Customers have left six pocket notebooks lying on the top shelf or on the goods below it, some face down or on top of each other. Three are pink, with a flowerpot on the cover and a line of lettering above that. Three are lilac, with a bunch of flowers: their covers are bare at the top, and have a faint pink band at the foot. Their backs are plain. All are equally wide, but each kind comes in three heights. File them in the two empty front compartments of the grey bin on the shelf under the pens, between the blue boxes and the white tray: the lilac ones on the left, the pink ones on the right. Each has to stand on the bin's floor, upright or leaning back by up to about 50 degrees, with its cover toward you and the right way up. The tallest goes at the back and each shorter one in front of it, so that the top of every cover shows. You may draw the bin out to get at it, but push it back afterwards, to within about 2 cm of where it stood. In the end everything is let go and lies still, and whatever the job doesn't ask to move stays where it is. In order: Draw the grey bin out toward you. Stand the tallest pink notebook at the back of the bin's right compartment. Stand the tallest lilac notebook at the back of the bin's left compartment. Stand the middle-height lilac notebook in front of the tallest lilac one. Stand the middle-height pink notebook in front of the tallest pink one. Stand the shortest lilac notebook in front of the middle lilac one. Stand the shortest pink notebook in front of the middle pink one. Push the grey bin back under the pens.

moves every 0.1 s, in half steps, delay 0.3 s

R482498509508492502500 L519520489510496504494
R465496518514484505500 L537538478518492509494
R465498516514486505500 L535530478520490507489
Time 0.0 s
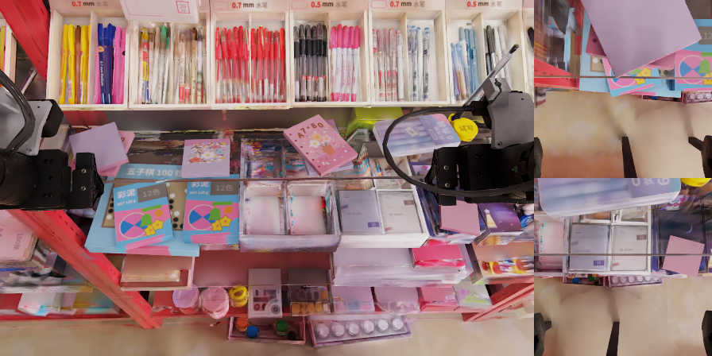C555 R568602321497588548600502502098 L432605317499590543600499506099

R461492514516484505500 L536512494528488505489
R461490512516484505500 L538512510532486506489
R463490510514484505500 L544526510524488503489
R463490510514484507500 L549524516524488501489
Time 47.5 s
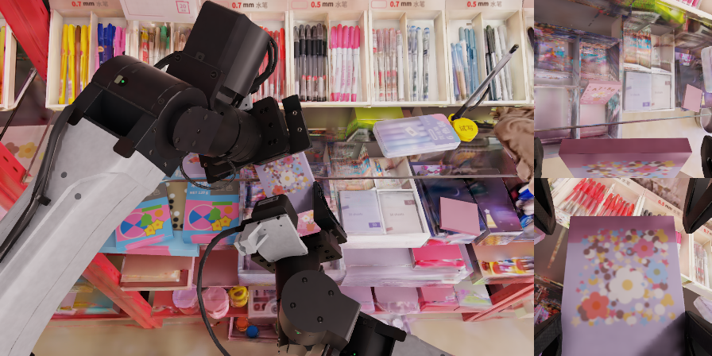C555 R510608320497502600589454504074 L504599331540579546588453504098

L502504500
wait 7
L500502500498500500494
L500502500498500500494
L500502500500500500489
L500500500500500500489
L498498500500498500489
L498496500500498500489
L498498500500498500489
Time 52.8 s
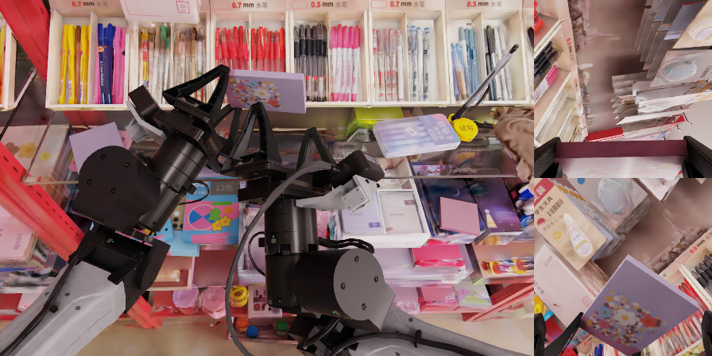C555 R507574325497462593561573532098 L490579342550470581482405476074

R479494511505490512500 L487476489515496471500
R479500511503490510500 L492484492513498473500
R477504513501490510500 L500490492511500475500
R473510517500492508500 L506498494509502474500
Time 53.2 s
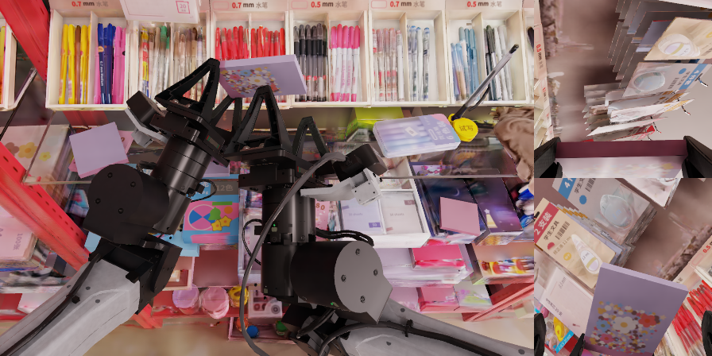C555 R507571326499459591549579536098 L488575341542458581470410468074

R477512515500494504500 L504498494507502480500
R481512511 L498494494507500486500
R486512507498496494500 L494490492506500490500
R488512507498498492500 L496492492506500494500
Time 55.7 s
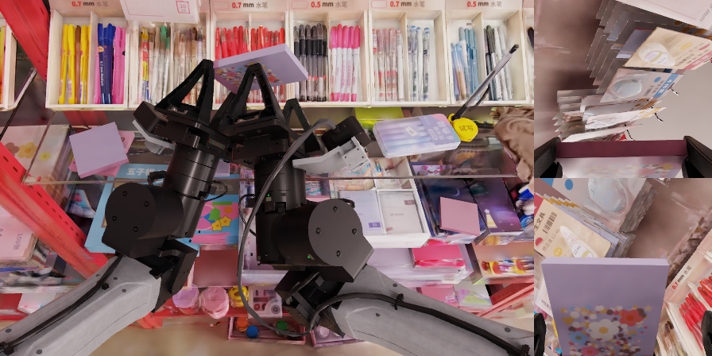C555 R503572335494462592544582537098 L489574341534448578458417463074

R509468510504498508500
R507476512504498506500
R503480512504498506500
R503480514502500506500
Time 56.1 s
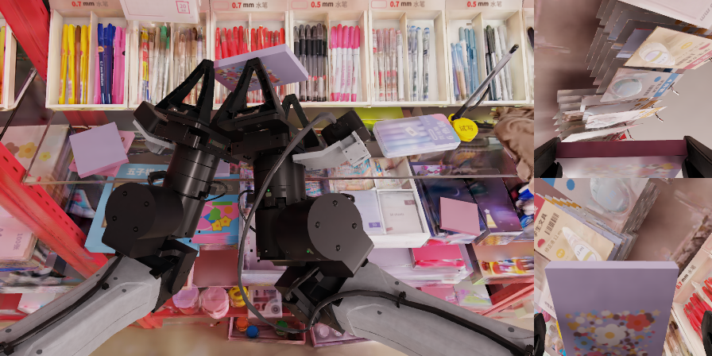C555 R503570336494461592542583537098 L489574341534448578458417463074

R501484512
R499490510
R498498508
R498500506
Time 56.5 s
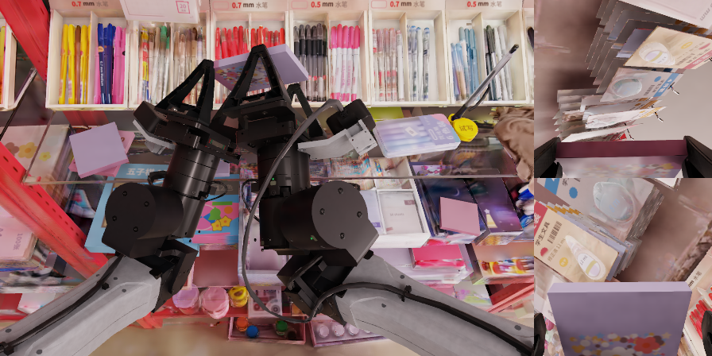C555 R504566337495460592541583539098 L489574341534448578458417463074

R498498506
R500498506
R500498504
hold
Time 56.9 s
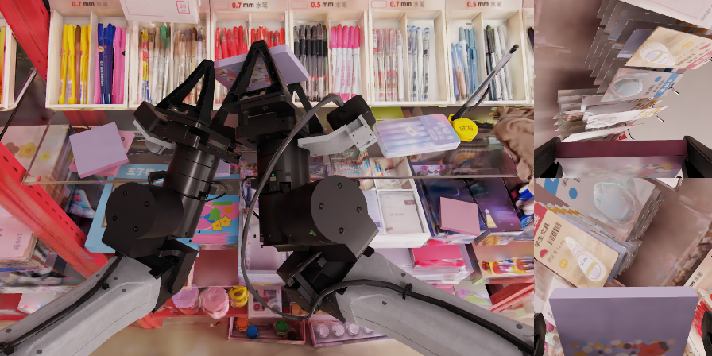C555 R504567338494461592541583538098 L489574341534448578458417463074

hold
hold
hold
hold
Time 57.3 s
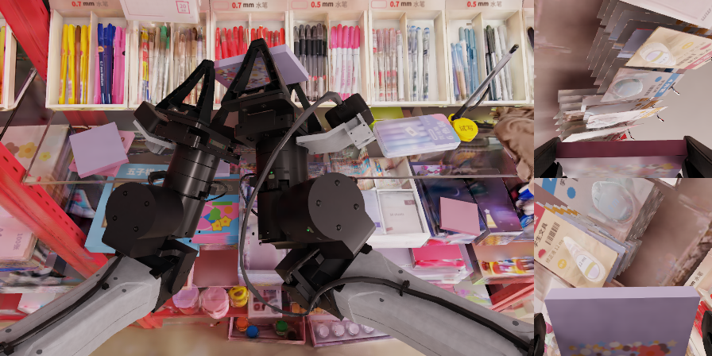C555 R504566339495461592540583538098 L489574341534448578458417463074

hold
R502498500502500500494
R502498500502500500494
R502498500502500500489
R500500498500500500489
R500500498500500500489
R500500500500500500489
R500500500500500500489
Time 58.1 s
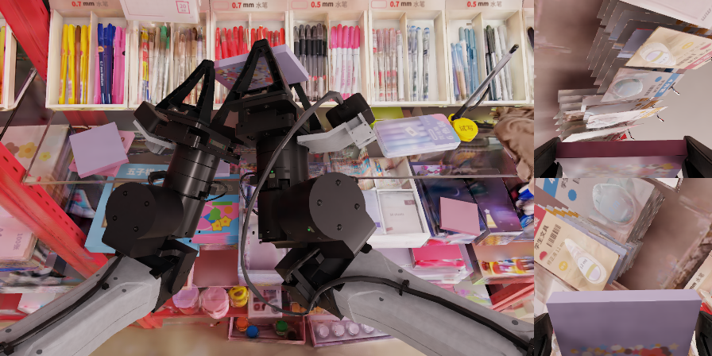C555 R504566339495460592540583538084 L489574341534448578458417463074

R498500500500500500489
R498500498500500500489
R498500498500500500494
R500500500500500500494
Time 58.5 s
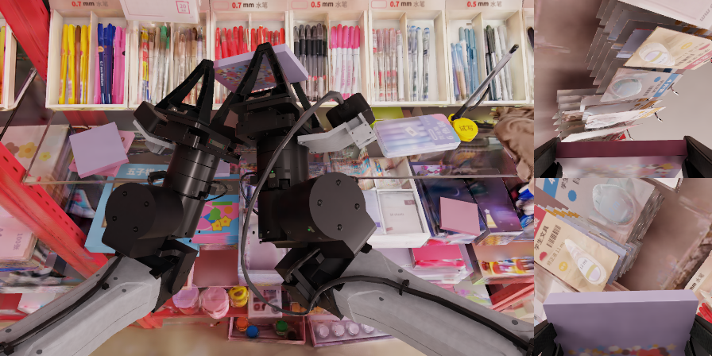C555 R504566339495460592540583538074 L489574341534448578457417463074

R500500500500500500494 L502502500500500500525
R500500500500500500504 L502502500500500500525
L500502500500500500515
hold
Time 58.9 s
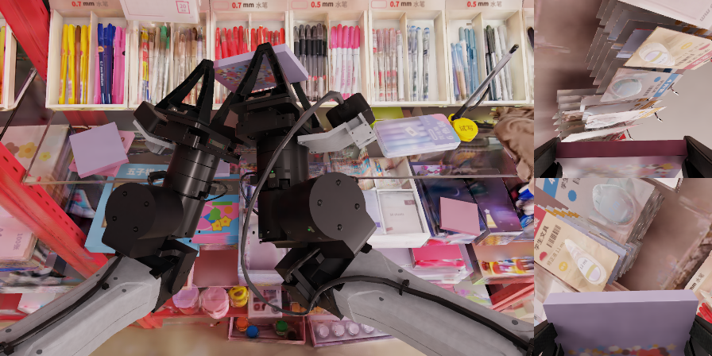C555 R504566339495460592540583538074 L489574341534448578457417463083

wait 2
L495522480498502506500
L492542460495504512500
L492536458496504510500
R503518478498492496500 L484522465493504518500
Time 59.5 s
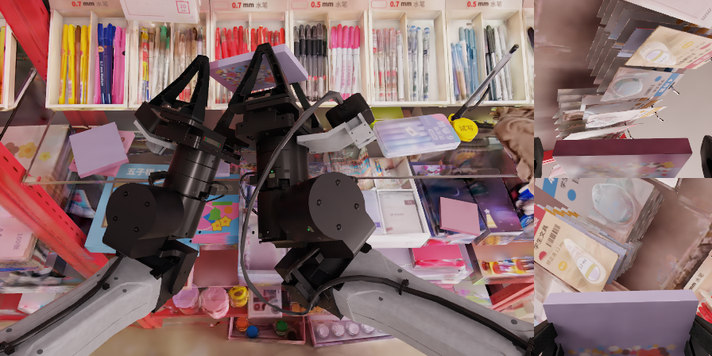C555 R504566339495460592540583538074 L489575341535449579458417464098

R504542458494484492500 L477522481489502525500
R505554446493482488500 L477532489487502529500
R505556444489484483500 L460520496484498535500
R504558450489486477500 L456508500482498539500
